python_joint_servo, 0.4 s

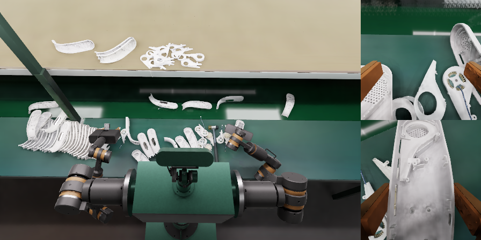R joints 132 -82 35 118 11 -128 -99, 414 -320 75, 46 -21 -87, -42 -91 0, 49. L joints -76 -87 118 -151 23 87 -17, 425 423 75, 78 -2 -62, -1 -100 2, 72. Camera -169 13 1187, 51 0 -86, 1 -100 1
right.servo_j([2.298, -1.428, 0.607, 2.053, 0.197, -2.242, -1.730])
right.gripper.move(0.049)
left.servo_j([-1.323, -1.515, 2.056, -2.631, 0.399, 1.522, -0.290])
left.gripper.move(0.072)

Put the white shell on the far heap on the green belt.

right.servo_j([2.385, -1.257, 0.785, 1.918, 0.334, -2.061, -1.935])
right.gripper.move(0.044)
